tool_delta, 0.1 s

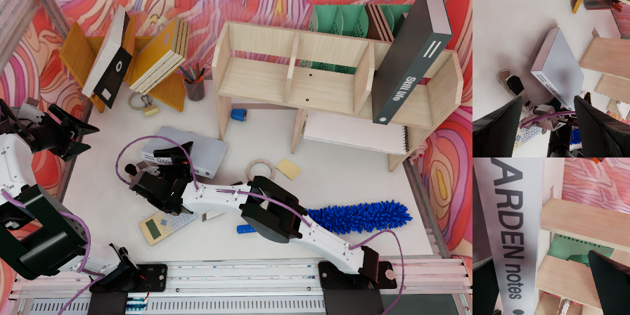R -149 766 452, 2 32 95, -1 -95 32, 93. L -406 639 439, 26 65 72, 60 -69 41, 61. Camera 849, -1 86 50, 100 1 0

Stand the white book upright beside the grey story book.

R498501498503500506460 L502500500500501500499
